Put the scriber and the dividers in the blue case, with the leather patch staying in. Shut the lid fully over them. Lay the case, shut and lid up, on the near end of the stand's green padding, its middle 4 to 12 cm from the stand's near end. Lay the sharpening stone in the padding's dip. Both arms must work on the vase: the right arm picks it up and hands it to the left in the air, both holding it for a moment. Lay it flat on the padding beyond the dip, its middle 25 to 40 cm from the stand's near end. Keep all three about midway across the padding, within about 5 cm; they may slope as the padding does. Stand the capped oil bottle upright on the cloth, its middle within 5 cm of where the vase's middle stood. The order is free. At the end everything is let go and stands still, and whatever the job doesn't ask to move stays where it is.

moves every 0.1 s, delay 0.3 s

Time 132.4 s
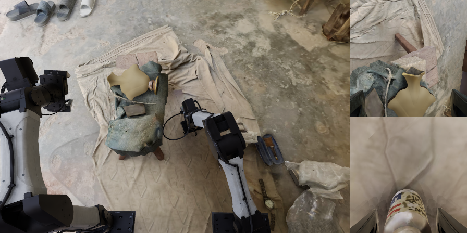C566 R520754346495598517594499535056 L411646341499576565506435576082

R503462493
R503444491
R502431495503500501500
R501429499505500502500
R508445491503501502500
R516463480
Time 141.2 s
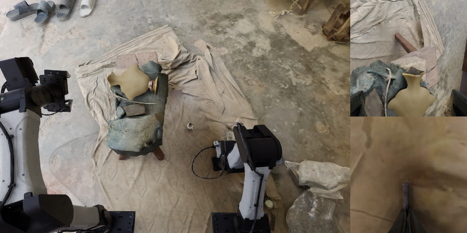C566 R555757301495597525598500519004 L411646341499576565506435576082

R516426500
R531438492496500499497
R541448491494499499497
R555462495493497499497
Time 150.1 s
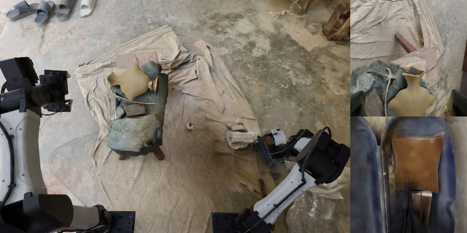C566 R625756317495597525598500521004 L411646341499576565506435576082

R497504495
R497504495
R497504495
R497504496
R498503497
R499502498
R499502498
R499502498
R499502499
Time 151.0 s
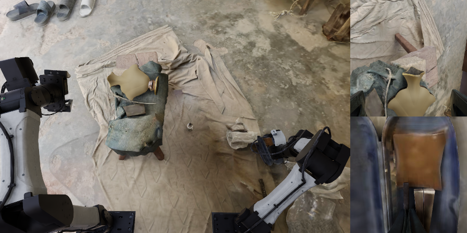C566 R624756316495597524598500521004 L411646341499576565506435576082

R499502499
R499502499
R499502499
R499502499
R499502499
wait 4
R500500500500500500514
R500500500500500500510
R500500500500500500507
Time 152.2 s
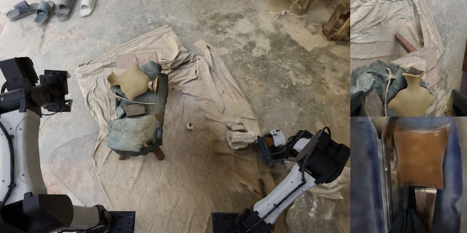C566 R624757315495597523598500521004 L411646341499576565506435576082

hold
hold
hold
hold
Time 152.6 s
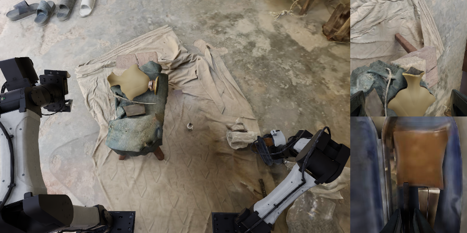C566 R624757315495597523598500521014 L411646341499576565506435576082

R500489500
R500478500
R500464501
R501449502
R496448500508498493519
R491455497514497487519
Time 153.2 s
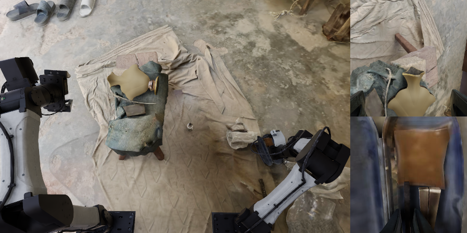C566 R624757315494597523598501521014 L411646341499576565506435576082

R485469492519496483531
R489476500523494479521
R496475510527493475531
R503470518531492471521
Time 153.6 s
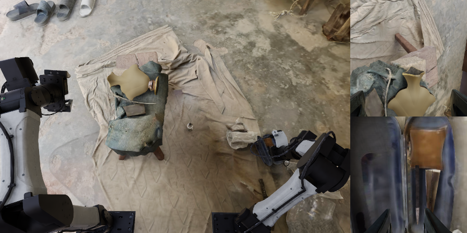C566 R619746310497596526598497521037 L411646341499576565506435576082

R505466521533492470527
R505463521533493469517
R504464524531493471508
R503468525528494474500
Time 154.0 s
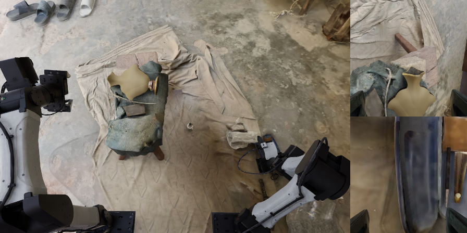C566 R610747301509591540595480523077 L411646341499576565506435576082

R507474524521495480500
R512474523516497485500
R515473523513498488500
R512479518510499491500
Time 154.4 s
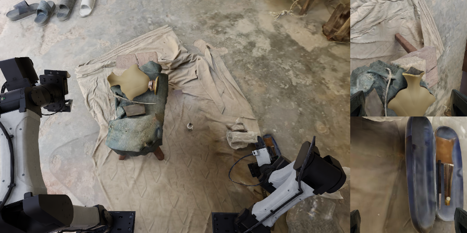C566 R605744301522579558588459522090 L411646341499576565506435576082

R508484513507499493500
R506487511505498494500
R505489509504498495500
R504490508504498496500
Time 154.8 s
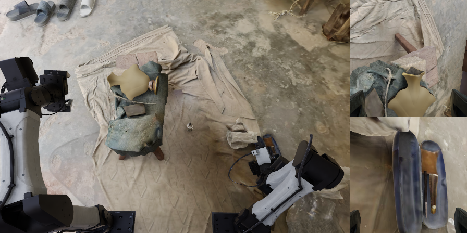C566 R607741304528572564585451519090 L411646341499576565506435576082

R504490508504499496500
R504490508504499496500
R504490508504499496500
R504490508504499496500
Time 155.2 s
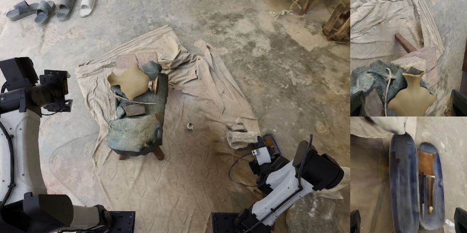C566 R608740304528571565584449519090 L411646341499576565506435576082

R504490508504499496500
R503491507503499497500
R502493506503499497500
R502494504
R502495504
R501497502
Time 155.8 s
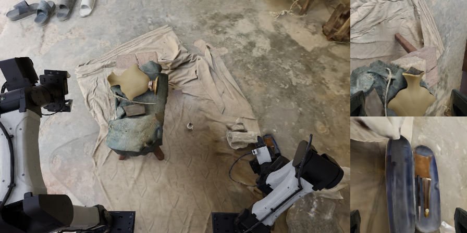C566 R608739305529569566583448518090 L411646341499576565506435576082

R501498502
R500498501
hold
hold
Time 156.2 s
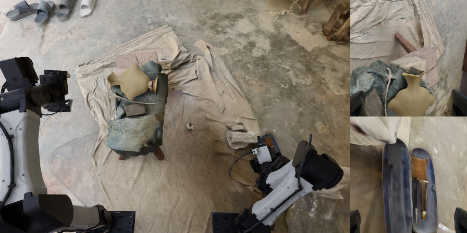C566 R609738306530568567583446517090 L411646341499576565506435576082

hold
R508502507502498498500
R516505513504496497500
R520511513504497498500
R518515508503497499500
R514518503
R511520502
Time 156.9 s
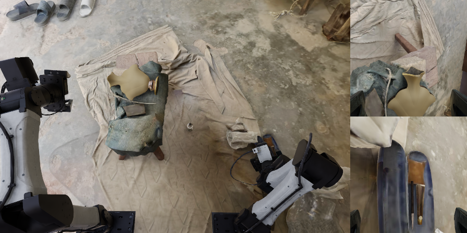C566 R611739309531566569581444518090 L411646341499576565506435576082

R510524499498498504500
R509526496496499506500
R505509494496499506500
R500493492497499506500
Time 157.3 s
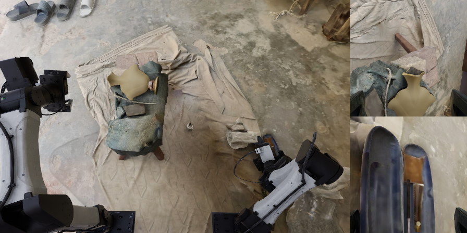C566 R616746310531565569580443518090 L411646341499576565506435576082

R499482493498499505500
R503474499500498503500
R513471507502498501500
R518472510502498500500
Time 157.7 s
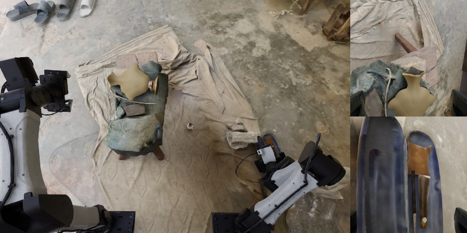C566 R618748308528569567583447520090 L411646341499576565506435576082

R520474509
R521475508
R521480505501499501500
R520485504
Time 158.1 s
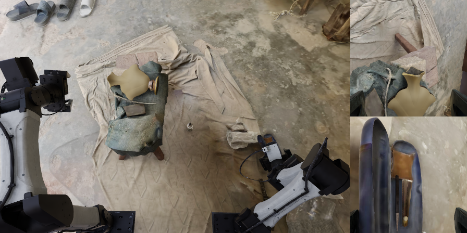C566 R622740310529568568582446520090 L411646341499576565506435576082

R518498501499499504500
R517508499498499505500
R518511500499499504500
R518514501499498504500
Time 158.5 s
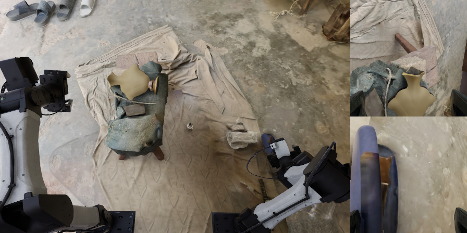C566 R629735312530567568581444519090 L411646341499576565506435576082

R515518500499498504500
R515518501500498504500
R515516502502499502500
R515513504503499499500
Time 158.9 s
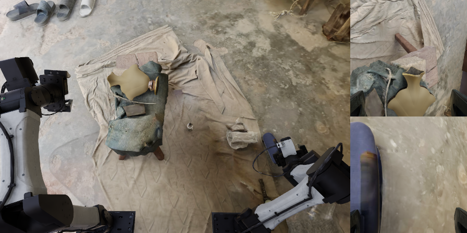C566 R636736313530567568581444518090 L411646341499576565506435576082

R505512500501500501500
R496509498499500502500
R495505497
R497504496
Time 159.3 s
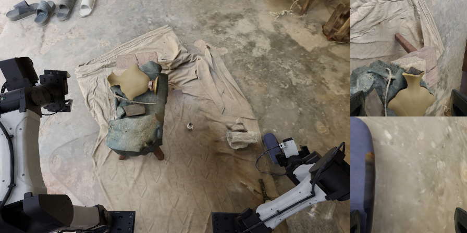C566 R641741314530567568581444518090 L411646341499576565506435576082

R498504497
R498503497
R498503497
R499503497
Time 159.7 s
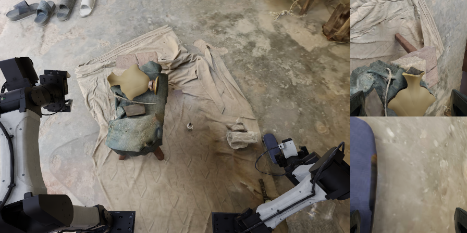C566 R640743313530567568581445518090 L411646341499576565506435576082

R499503498
R499503498
R499503498
R499503498
R499503498
R499503498
R499502498
R495497497499501503500
R490491496499501505500
R485494496495502513500
R485493499492502519500
R484495502489502525493
R482498502487502530493
R478501499486502532493
R472502496486502533500
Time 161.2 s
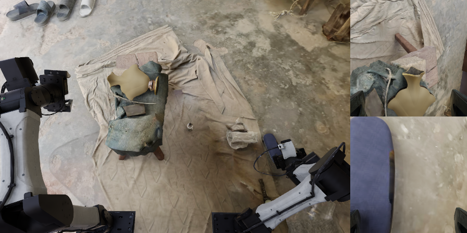C566 R636744311523574563588456520088 L411646341499576565506435576082

R470501494488501529500
R469501493490501525500
R473502493493500519500
R478502495496500513500
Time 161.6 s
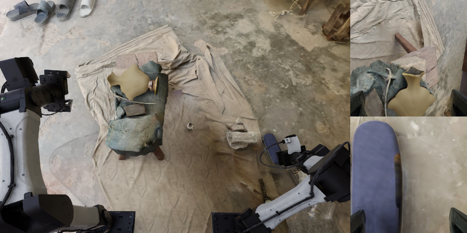C566 R635744313506584553596481520080 L411646341499576565506435576082

R484500498498499509500
R488499500499499507500
R490499501500499506500
R492498502501499505500
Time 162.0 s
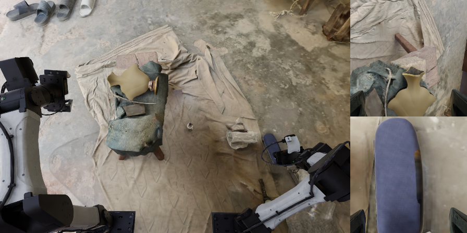C566 R631744311495588547598495520080 L411646341499576565506435576082

R493498503501499505500
R493498503501499505500
R493498503501499504500
R493498503501499504500
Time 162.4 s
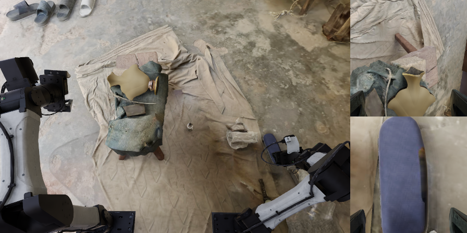C566 R630745310493588547598497520080 L411646341499576565506435576082

R493498503501499504500
R493498503501499504500
R493498503501499504500
R493498503501499504500
R494498502501499504500
R496498502
R498499501
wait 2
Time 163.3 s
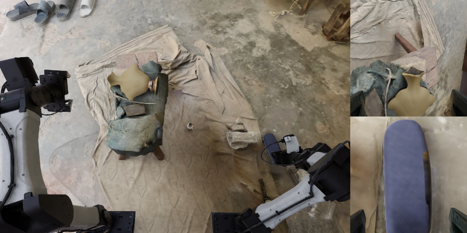C566 R629744311491588548598499520080 L411646341499576565506435576082

hold
R507506508500501497500
R514513515501501493500
R512521518501501493500
R509525517500501494500
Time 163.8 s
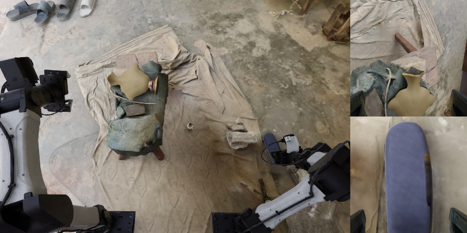C566 R628744311490587548598500520080 L411646341499576565506435576082

R506525515499501495500
R506524515499501495500
R506519513499501495500
R506516510499501496500
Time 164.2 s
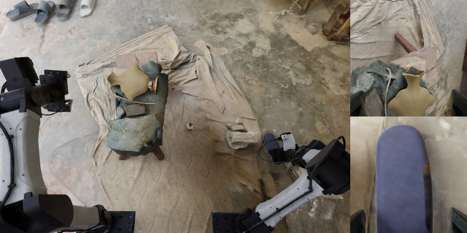C566 R629751316491587548598498521080 L411646341499576565506435576082

R501509503499501499500
R495504497499501503500
R495501496
R495501496
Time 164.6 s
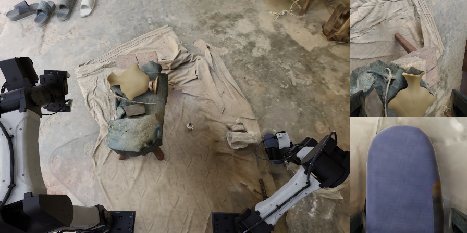C566 R628757320491587548598498522080 L411646341499576565506435576082

R496501496499500502460
R496501497499500502460
R497501497499500501474
R498501497499500501474
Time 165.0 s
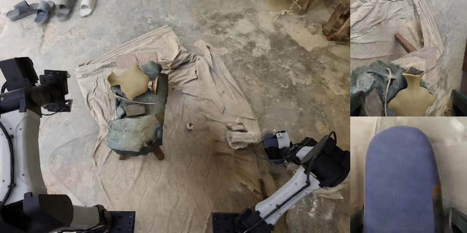C566 R628758320490587548598499522071 L411646341499576565506435576082

R498501497500500501474
R498501498
R498501498
R498501497
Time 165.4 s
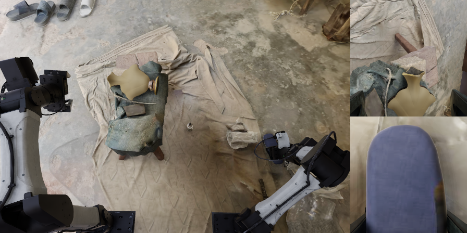C566 R627758320490587548598500522062 L411646341499576565506435576082

R498501497
R498501497
R498501497
R498501497
R498501497
R498501497
R498501497
R498501498
R497501498
R497501498
R494486495498500501490
R491470492498500502490
R491449492497500502490
R497430497
R494414503501498497490
R485408504502497496490
R462414501501492497490
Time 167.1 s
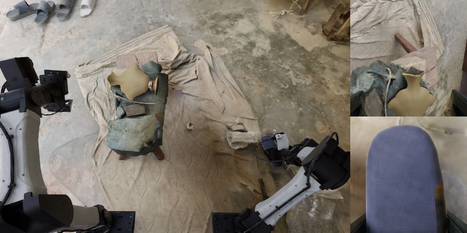C566 R623752316485589544597506521062 L411646341499576565506435576082

R446423498500488498490
R435434494498486499490
R432441491497486498490
R431447491497486497490
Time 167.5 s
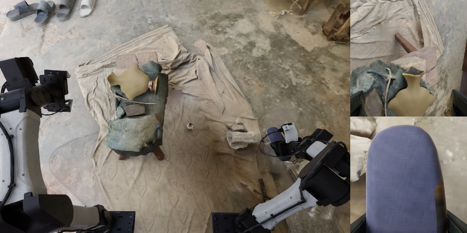C566 R617725318486588546596501526062 L411646341499576565506435576082

R431450491498485496490
R430453493499484495490
R431455494500484495490
R430454498502484495490
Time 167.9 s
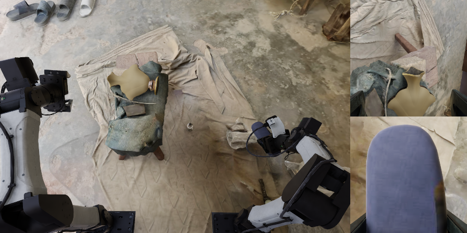C566 R594707317477588542590502544062 L411646341499576565506435576082

R430452501503484495490
R430453503504484495490
R430452506505484495490
R428461505503485495490
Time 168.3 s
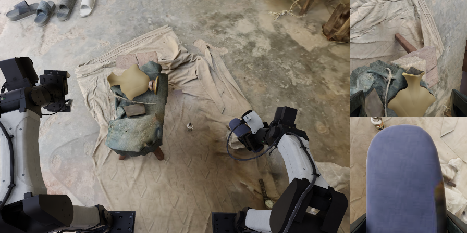C566 R568695316469588536577502563062 L411646341499576565506435576082

R427470504501486495490
R426472504502486495490
R426474506502487495490
R426473507503488496490
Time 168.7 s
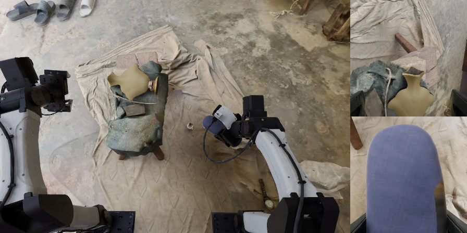C566 R540684317462588528560500580062 L411646341499576565506435576082

R424470508504489496490
R423472508505491497490
R422474508505492497490
R422479510505495497490
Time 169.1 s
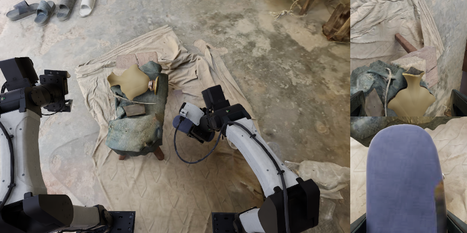C566 R513677317458589518541501591062 L411646341499576565506435576082

R422482512505498498490
R430490514506501499490
R438496515506503500490
R457507518507504501490
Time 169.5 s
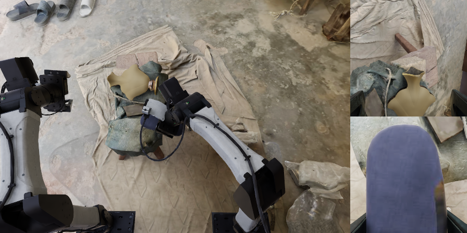C566 R484672318457589513527500596062 L411646341499576565506435576082

R470514522509504502490
R485506520511504504490
R491495518513504506490
R494497515512503506490
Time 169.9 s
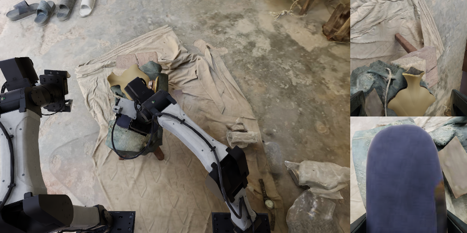C566 R464675320456589511524500597062 L411646341499576565506435576082

R495496513512503506490
R494487513512503506490
R495488513511503505490
R495492513509502503490
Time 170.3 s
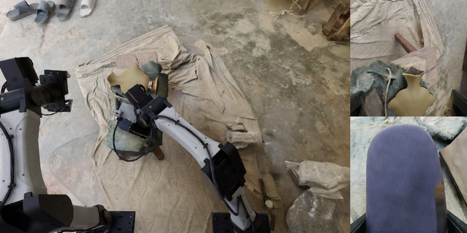C566 R463684321457589512526499597062 L411646341499576565506435576082

R495496512509502503490
R496501512508502502490
R496505511507502501490
R495509507504501500490
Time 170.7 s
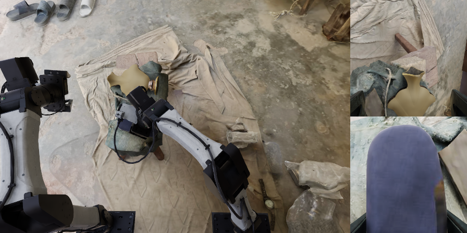C566 R463685321455588514526498596062 L411646341499576565506435576082

R495512503500500499490
R495512504
R495511504
R495511504
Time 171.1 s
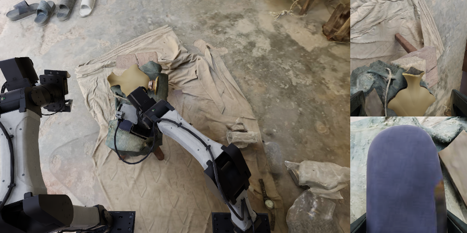C566 R463684321454588515526497596062 L411646341499576565506435576082

R495511504
R495511504
R495511504
R495511504
R495511504
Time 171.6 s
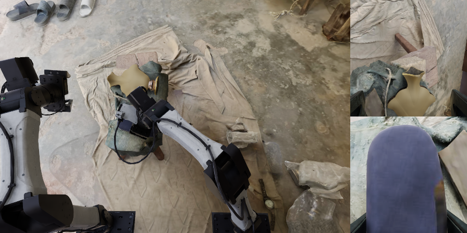C566 R463685321454588515526497596062 L411646341499576565506435576082

R495511504
R495511504
R495511504
R495511504
R495511504
R495511504501500500525
R495511504501500500525
R496510504501500500520
R497500503503500501500
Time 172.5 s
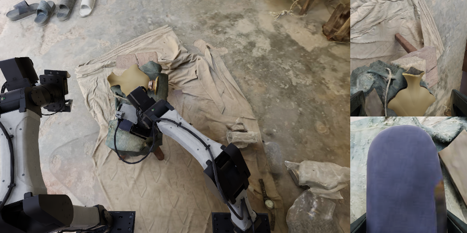C566 R463685321455588515526498596064 L411646341499576565506435576082

R498500503503501501500
R498500503503501500500
R507480504504500500500
R515461504505500500500
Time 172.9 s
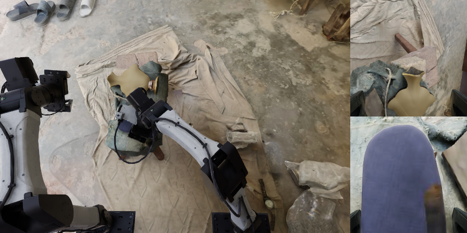C566 R462688321455588513526499597086 L411646341499576565506435576082

R519444502505500500500
R521429500505501501500
R525430501507505503500
R531439498507509503500
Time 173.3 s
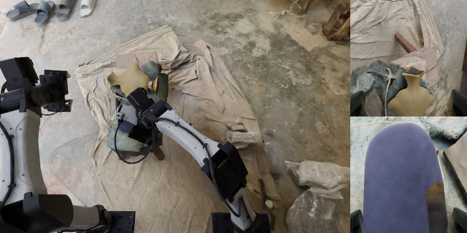C566 R463687320456589512525500597086 L411646341499576565506435576082

R541447497509513505500
R549454500511518507500
R561458496511522507500
R566455495512524509500
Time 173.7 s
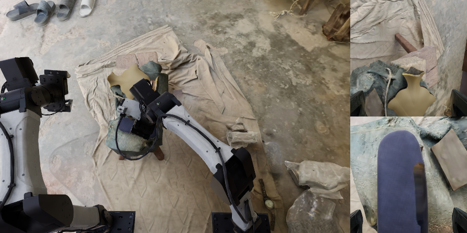C566 R469674319455588514528499596086 L411646341499576565506435576082

R571456486509523507500
R573460479506522504500
R565464478505515503500
R558469477504508503500
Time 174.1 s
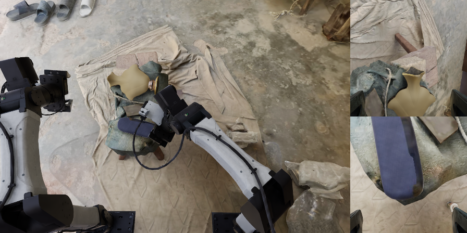C566 R488668313456587522545500589086 L411646341499576565506435576082

R546477483504504502500
R537483488505502502500
R517488494504500501500
R503491500503499501500
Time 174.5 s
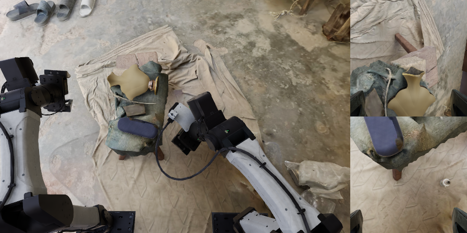C566 R507659306456585530558501581086 L411646341499576565506435576082

R498490502504499501500
R498489503505500501500
R499487503506500501500
R500486503506500501500
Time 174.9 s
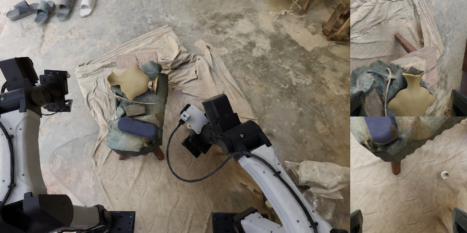C566 R513658304456585529560503580086 L411646341499576565506435576082

R500486503506500501500
R500485503506500501500
R500486503506500501500
R500486503506500501500
R500486503507500500500
R500486503507500500500
R500486503507500500500
R501486504507501500500
R502486504507501500500
R502486504506501500500
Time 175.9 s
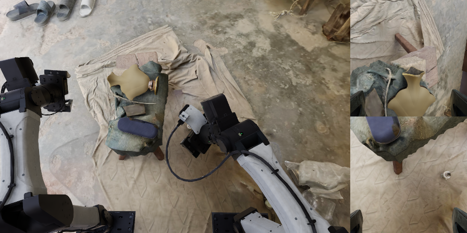C566 R512659304455585528559504581086 L411646341499576565506435576082

R502486505506501500500
R502486505506501500500
R503488504506501500500
R503489503506501500500
